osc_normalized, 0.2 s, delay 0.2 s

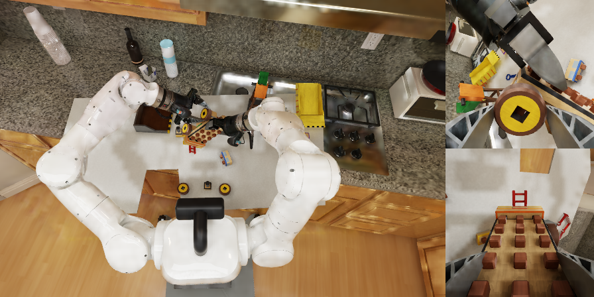R 444 -41 226, 25 65 -71, -12 75 65, 78. L 479 -2 287, 10 -76 -65, -52 52 -68, 51. Camera -117 -39 1085, 48 -3 -88, -3 -100 2

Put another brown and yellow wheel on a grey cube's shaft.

[0.003, -0.001, 0.004, -0.005, -0.002, -0.001, 0.16, -0.003, 0.000, -0.001, 0.000, 0.000, 0.000, 0.64]
